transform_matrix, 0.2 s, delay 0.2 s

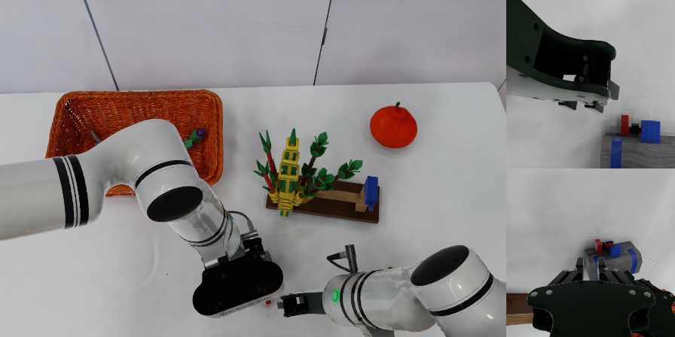R 280 -71 91, 24 31 -92, -22 94 26, 17. L 337 6 74, 6 -20 -98, -25 95 -21, 23. Camera 110 -6 764, 50 -1 -87, -2 -100 0
right matrix: -0.946 -0.223 0.236 0.280 -0.145 0.940 0.310 -0.071 -0.291 0.259 -0.921 0.091; gripper: 0.017
left matrix: -0.966 -0.253 0.056 0.337 -0.259 0.945 -0.199 0.006 -0.003 -0.206 -0.978 0.074; gripper: 0.023

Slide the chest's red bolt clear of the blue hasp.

right matrix: -0.941 -0.238 0.239 0.285 -0.159 0.938 0.308 -0.047 -0.298 0.252 -0.921 0.075
left gripper: 0.000
